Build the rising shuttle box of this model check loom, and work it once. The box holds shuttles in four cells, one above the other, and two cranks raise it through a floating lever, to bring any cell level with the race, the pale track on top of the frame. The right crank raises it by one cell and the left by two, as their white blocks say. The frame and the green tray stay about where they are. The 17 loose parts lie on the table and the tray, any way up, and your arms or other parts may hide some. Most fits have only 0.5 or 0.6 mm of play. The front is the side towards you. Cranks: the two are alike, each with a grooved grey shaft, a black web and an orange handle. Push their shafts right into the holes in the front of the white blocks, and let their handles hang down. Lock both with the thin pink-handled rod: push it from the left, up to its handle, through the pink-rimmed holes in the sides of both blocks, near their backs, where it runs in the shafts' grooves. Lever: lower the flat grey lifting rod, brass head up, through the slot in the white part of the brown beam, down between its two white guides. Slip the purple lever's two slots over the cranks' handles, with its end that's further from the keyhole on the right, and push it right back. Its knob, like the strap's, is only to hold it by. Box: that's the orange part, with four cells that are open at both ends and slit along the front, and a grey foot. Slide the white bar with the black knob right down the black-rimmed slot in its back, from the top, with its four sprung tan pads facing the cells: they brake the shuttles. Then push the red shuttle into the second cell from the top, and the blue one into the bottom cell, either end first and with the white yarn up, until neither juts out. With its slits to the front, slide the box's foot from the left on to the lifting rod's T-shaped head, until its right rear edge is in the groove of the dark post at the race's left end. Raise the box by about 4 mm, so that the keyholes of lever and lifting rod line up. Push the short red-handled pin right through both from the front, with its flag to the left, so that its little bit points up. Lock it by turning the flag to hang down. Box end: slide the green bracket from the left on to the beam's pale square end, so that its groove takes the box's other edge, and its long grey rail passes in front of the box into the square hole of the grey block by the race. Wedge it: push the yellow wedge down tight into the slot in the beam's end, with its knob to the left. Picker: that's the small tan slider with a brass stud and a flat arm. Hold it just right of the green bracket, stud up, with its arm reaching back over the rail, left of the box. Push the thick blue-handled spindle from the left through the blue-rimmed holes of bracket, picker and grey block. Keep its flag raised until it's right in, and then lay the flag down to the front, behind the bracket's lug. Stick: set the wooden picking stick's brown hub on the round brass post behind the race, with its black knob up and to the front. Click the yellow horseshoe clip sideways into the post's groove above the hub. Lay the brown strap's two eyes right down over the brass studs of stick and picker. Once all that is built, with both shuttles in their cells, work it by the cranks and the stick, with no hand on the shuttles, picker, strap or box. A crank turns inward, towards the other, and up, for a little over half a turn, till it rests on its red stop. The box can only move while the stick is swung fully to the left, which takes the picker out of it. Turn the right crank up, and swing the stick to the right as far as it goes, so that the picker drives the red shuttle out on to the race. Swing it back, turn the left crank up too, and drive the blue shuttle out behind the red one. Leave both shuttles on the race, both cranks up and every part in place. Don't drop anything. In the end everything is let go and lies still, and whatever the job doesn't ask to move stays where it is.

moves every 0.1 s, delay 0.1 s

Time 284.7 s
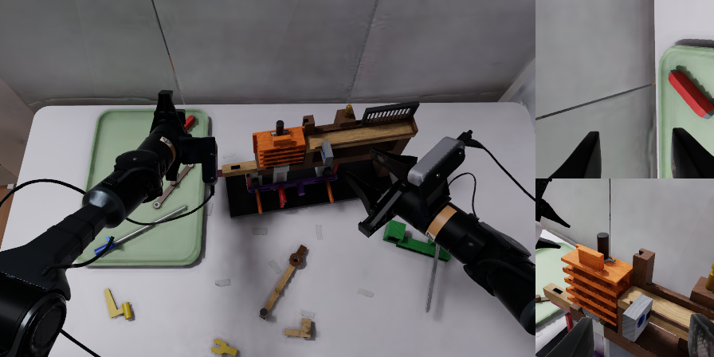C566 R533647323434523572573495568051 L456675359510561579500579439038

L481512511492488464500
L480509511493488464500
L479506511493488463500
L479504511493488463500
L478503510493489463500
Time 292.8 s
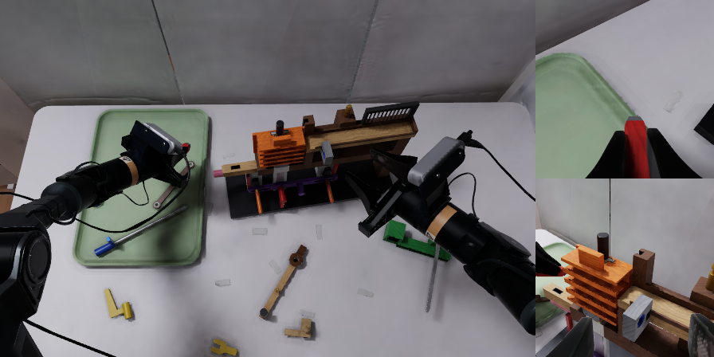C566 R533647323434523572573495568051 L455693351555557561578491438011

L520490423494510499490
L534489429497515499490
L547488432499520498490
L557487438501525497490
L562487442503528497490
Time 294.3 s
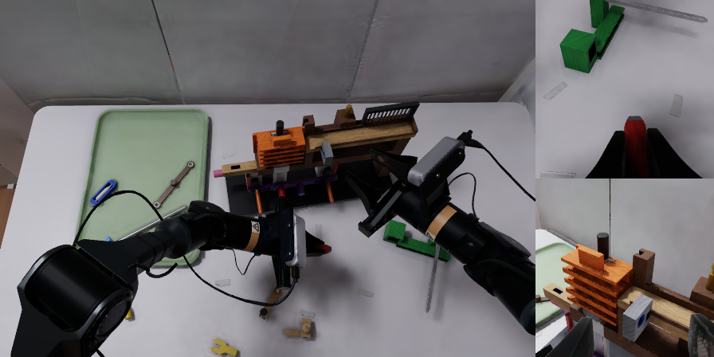C566 R533647323434523572573495568051 L526690300588548496498495400011

L547537490505512500490
L534535490504509500490
L517531494503505501490
L508527498
L502516501
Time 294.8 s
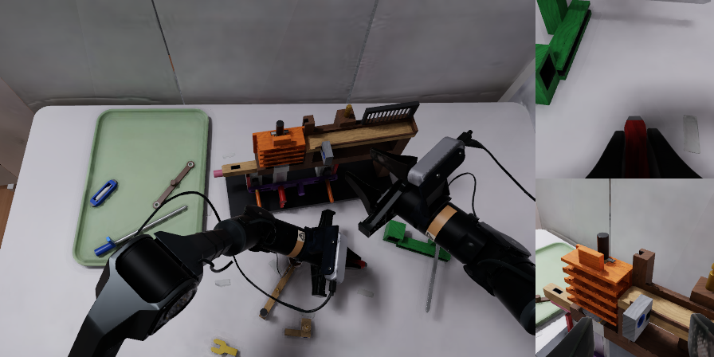C566 R533647323434523572573495568051 L542705297586548485483500401011

L501507501
hold
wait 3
L501503500
L501506500
L501506500
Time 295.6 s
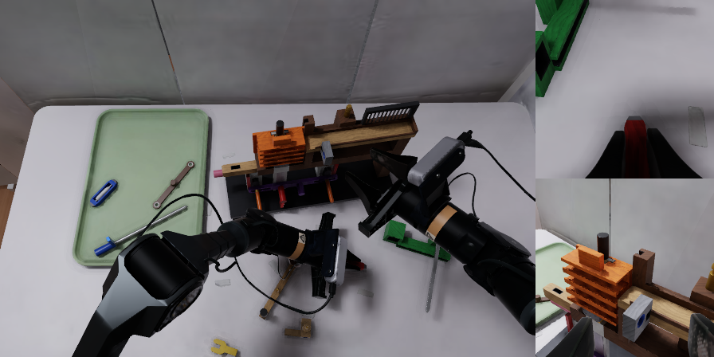C566 R533647323434523572573495568051 L542707297586548485483501402011

L500508500
L500509500501501501490
L500508501
L499506501
L499504500
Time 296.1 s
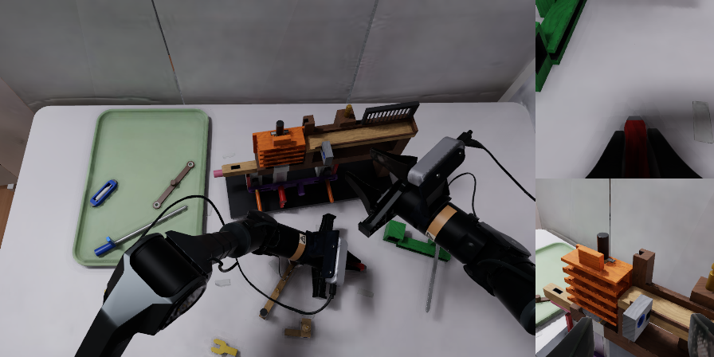C566 R533647323434523572573495568051 L543710297586548485482501402011

L499503500
L499502500
L499502500
L499502500
L499502500
L499502500
L498502500
L499502500
L499502500
L499502500
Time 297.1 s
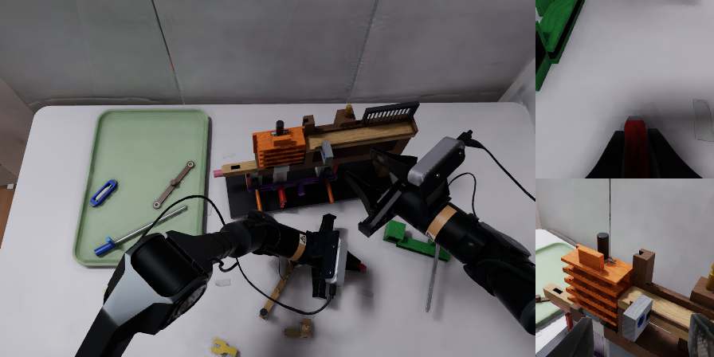C566 R533647323434523572573495568051 L543710297586548485482502402011

L499502500
L500498501501499500490
L501494502
L500495502501499500514
L500495501501499500513
L500495501501499500509
L500496501
L500497500
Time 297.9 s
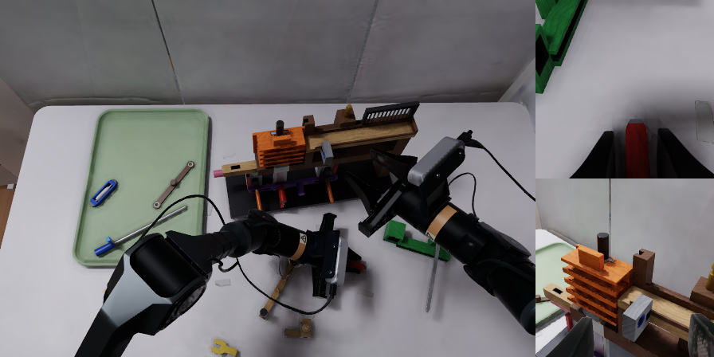C566 R533647323434523572573495568051 L543710297586548485482503402023

L500498500
L498484499
L497470497500500501500
L494454511503491501500
L492446525506482501500
L483451537508473503500
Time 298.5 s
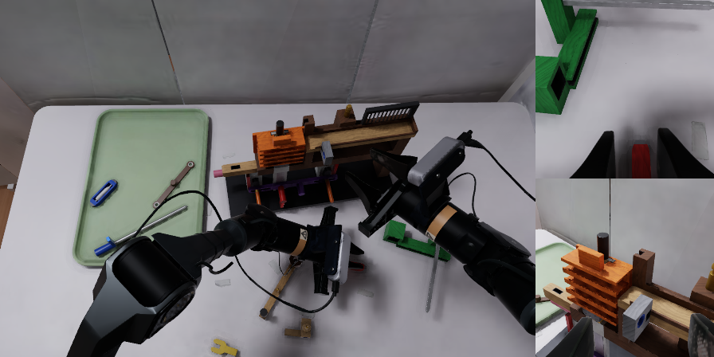C566 R533647323434523572573495568051 L542699299587549490486506401023

L476456543508468504500
L464458542507465505500
L456457540507465506500
L450452536506467504500
L448449533504468502500
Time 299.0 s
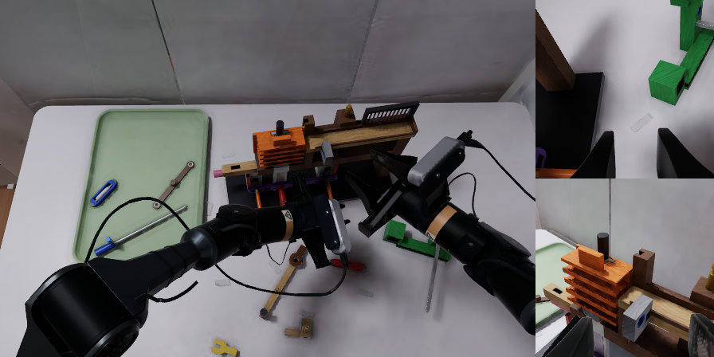C566 R533647323434523572573495568051 L531679315578552534528519406023

R503510506499502493500 L445447526502470500500
R505520513499505486500 L442447522500471499500
R511533516498507477500 L439447514498472498500
R517542515496508471500 L436449509497473497500
R521547509494506467483 L434452499494474496500
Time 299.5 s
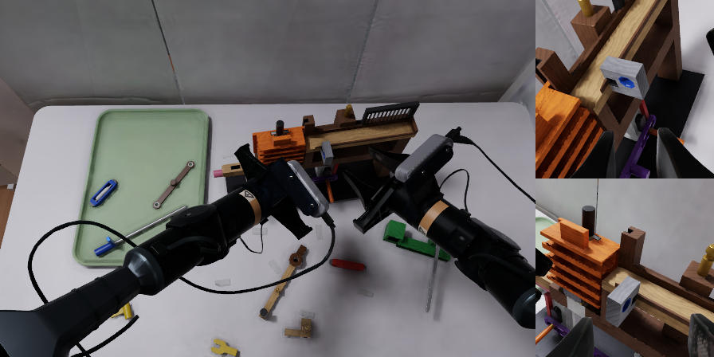C566 R534653326442534574574484565051 L510654324559549564562523425023

R523549504493505464483 L433455492491475495500
R522548498491502464491 L434461479488478494500
R522547494489500464500 L435466470486479492500
R521545489486498466500 L444475465486484492500
R521543485485496465500 L452482463486488493500
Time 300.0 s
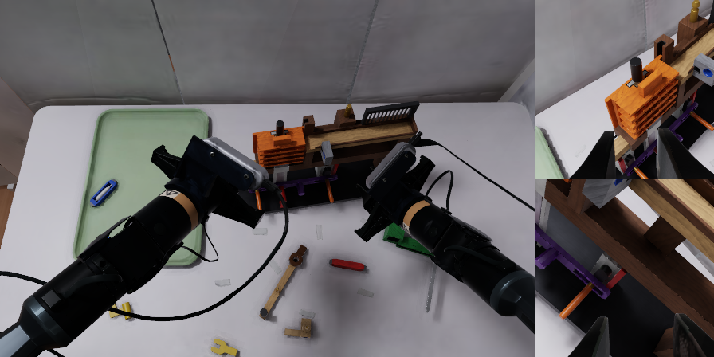C566 R542672327468563570561457566034 L485634318541552575585508448023

R519541479482493467500 L470493475490493496500
R519538475480493469500 L485501486494497499500
R517535470478491470500 L494505495
R515532466477491472500 L496504498
R511528463475491474500 L496503499
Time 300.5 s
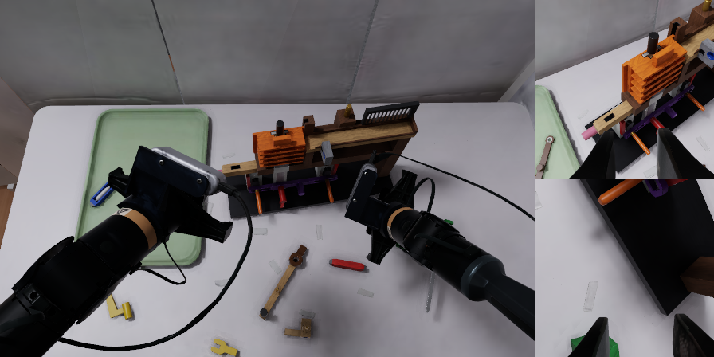C566 R548688318495587550532454583034 L477629310539557573589499454023

R508524461473492476500 L496503499
R496520462470496481500 L496503499
R486517463469500485500 L496503499
R481515466471502489500 L496503499
R481514467474502491500 L497503499
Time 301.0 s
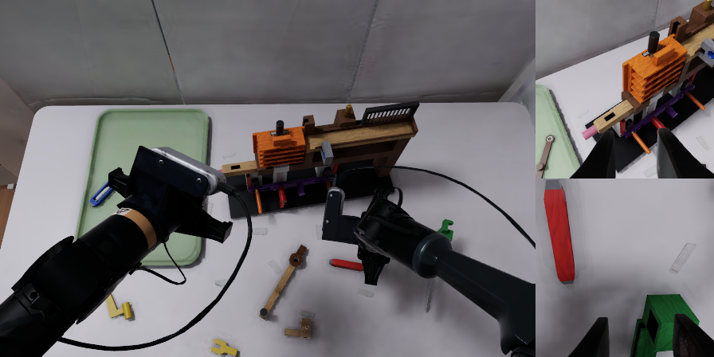C566 R546697305518597516515481597034 L476630310539557573589498454023

R490517475482501494500 L497503499
R497519483489501496500 L497502499
R502514490495500497500 L497502499
R503507495498500498500 L497502499
R503502496 L498502499
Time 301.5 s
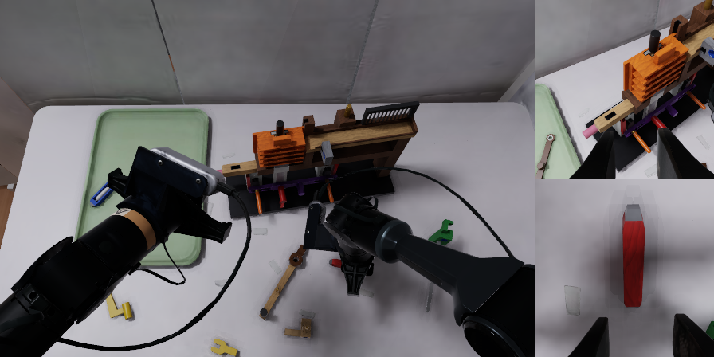C566 R542703298524597497516499599034 L476630310538557573589498454023

R504502496 L498502499
R504502496 L498502499
R504502496 L498502499
R504501495 L498502499
R504501495 L498501500
R505501495
R505502495
R505501495
R505501496
R504501496
R504501496
R505501496
R506512495
R507523495
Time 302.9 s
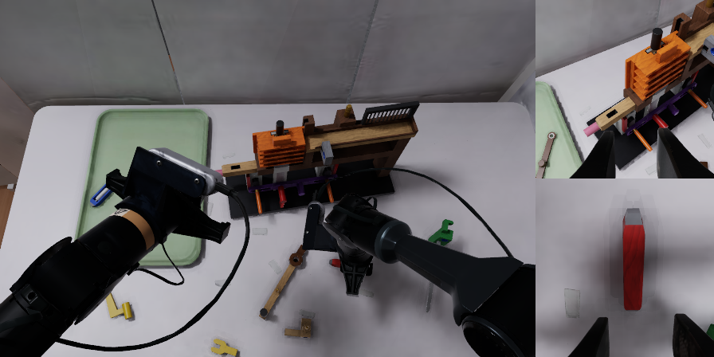C566 R542703298524597497516499599034 L476630310538557572589498455023

R509527495
R510525496499501499500
R509518497
R509513498
R509508498
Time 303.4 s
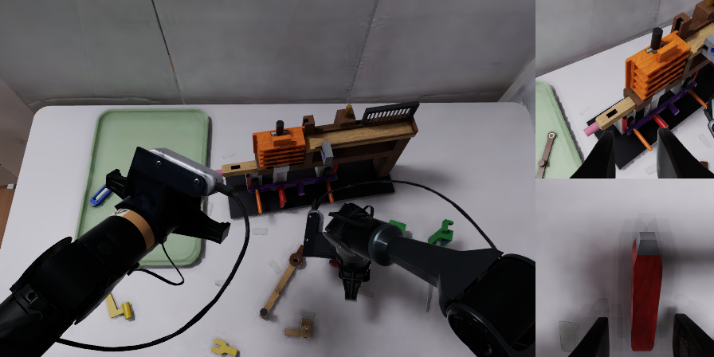C566 R542712297523597497515500599034 L476630310538558572589498455023

R508504497
R508503497499501498500
R508502497499501497500
R508502497499501497500
R508502497
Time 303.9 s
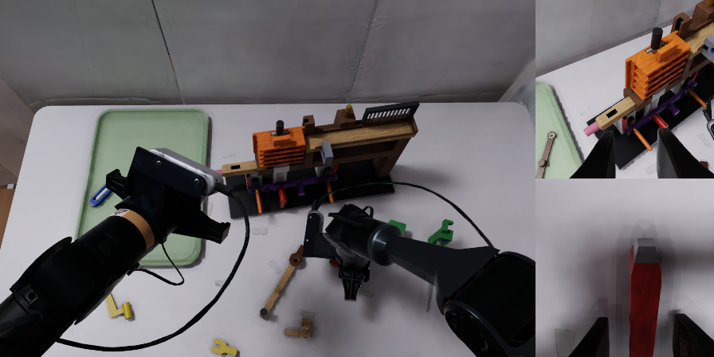C566 R542713297522597497515499599034 L476630310538558572589498455023

R508501497
R508501497
R507501496
R507501496
R507501496
R506501497
R506501497
R506501497
R506501497
R506501497
R506501497
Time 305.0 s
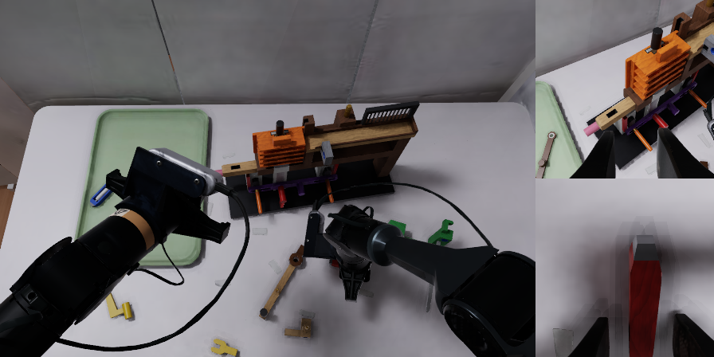C566 R543713297523597497516499599034 L476630310538558572589498455023

R505500498
R503500498
R502500499
R502500499
R502500499
R502500499
R502500499
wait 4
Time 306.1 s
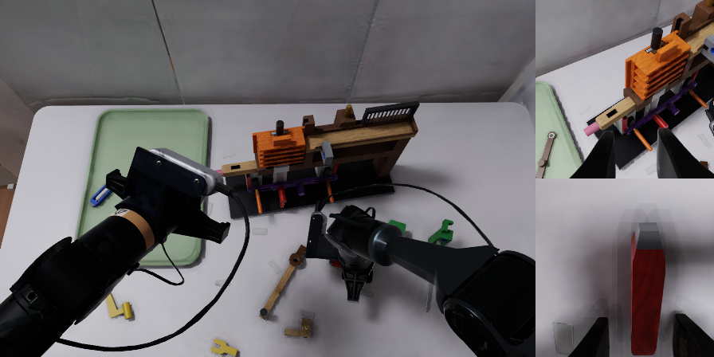C566 R544713297525597496516500599034 L476630310538558572589498455023

hold
R500500500500500500466
R500500500500500500466
R500500500500500500481
R500499500500500500489
R500499500500500500489
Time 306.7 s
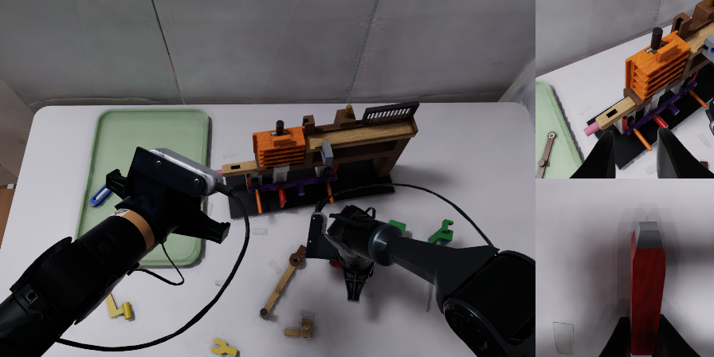C566 R544713297525597496516500599012 L476630310538558572589498455023

R500500500500500500489
R493485502502502503490
R487470503503503505490
R465468508509509513490
R444472514513514521490
R431480515515518527490
R427483516515519530490
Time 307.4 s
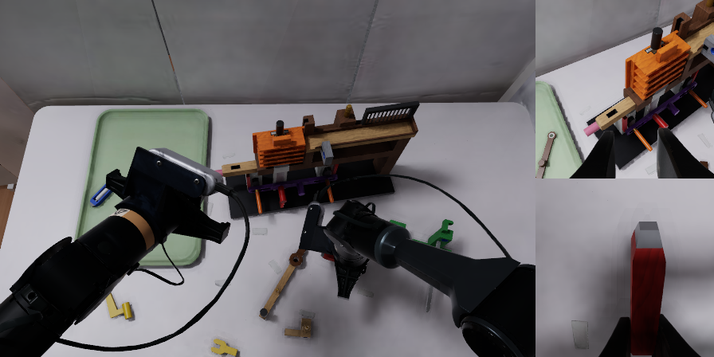C566 R536706298514599501527495596012 L476630310538558572589498455023

R426479515514520531490
R425474515513521531490
R426468514511521532490
R427463513510521534490
R430460513508521534490
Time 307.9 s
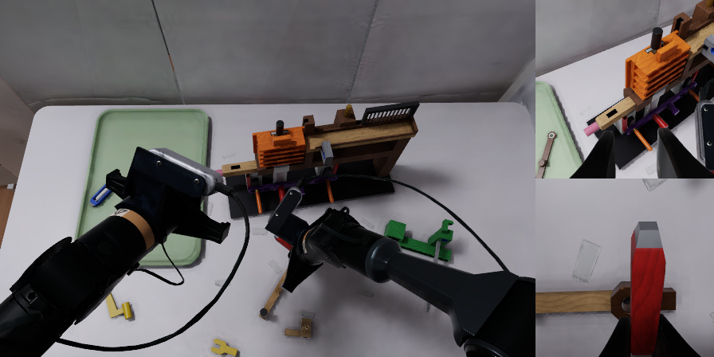C566 R510701302480597517555497584011 L476630310538558572589498455023

R432457513506521535490
R436456514504521535490
R438454514503521535490
R442455516502521535490
R445457518501521534490
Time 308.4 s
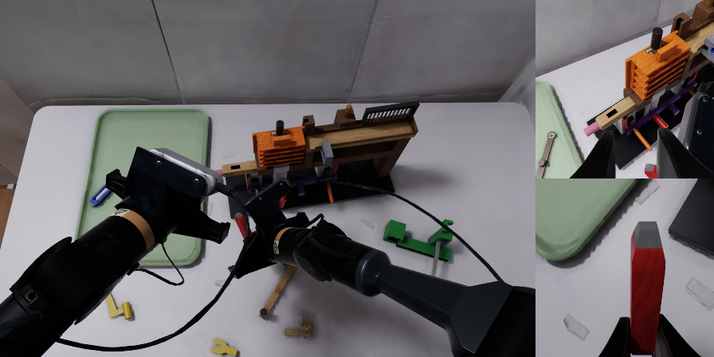C566 R487689305450581531574521564011 L476630310538558572589498455023

R450460520500521534490
R454462521500521534490
R460464524499522533490
R464465526499522533490
R469467527499522533490
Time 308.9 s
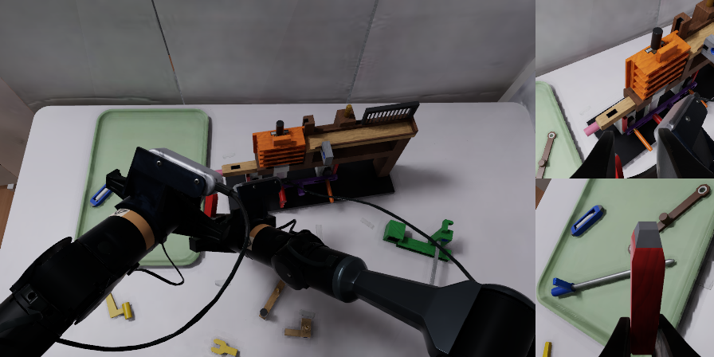C566 R470679312433558547574554539011 L476630310538558572589498455023

R474468528499522533490
R479469528500522533490
R484470527500522533490
R490471526500522533490
R495472525501523533490
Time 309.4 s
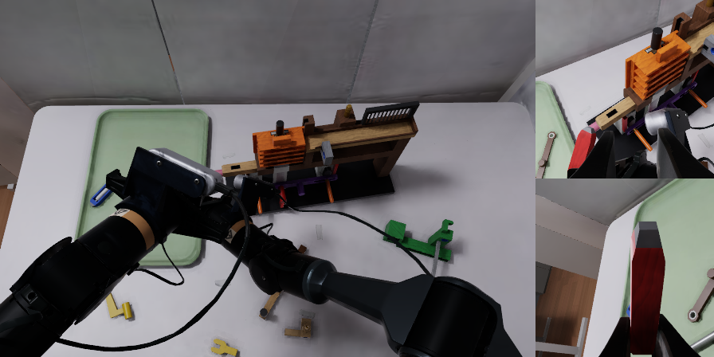C566 R462673323433534566555582514011 L476630310538558572589498455023

R501474523502523532490
R507475522502522531490
R513478518503521529490
R517479516504519528490
R523481513505516523490
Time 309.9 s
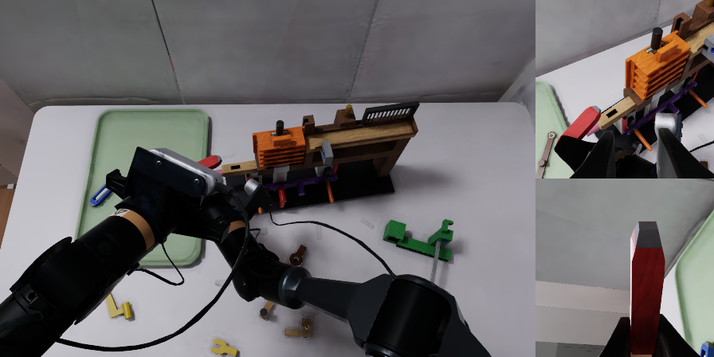C566 R464670332447512584522598500011 L476630310538558572589498455023

R528483510505513518490
R528484507504508512490
R527488505503504506490
R519487504503503504490
R510483502504502503490
